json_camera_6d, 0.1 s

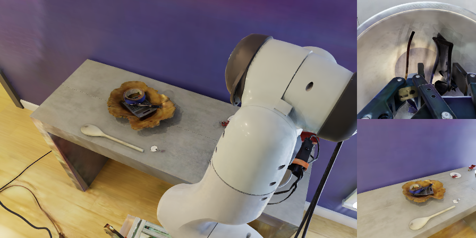R 318 206 1047, -1 67 75, -51 64 -58, 44. Camera 988, -1 -63 -78
{"arm": {"position": [0.318, 0.206, 1.047], "rotation": [0.863, 0.383, -0.331, -0.506, 0.641, -0.577], "gripper": 0.044}}

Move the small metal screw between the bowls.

{"arm": {"position": [0.317, 0.205, 1.045], "rotation": [0.862, 0.385, -0.330, -0.507, 0.642, -0.575], "gripper": 0.044}}
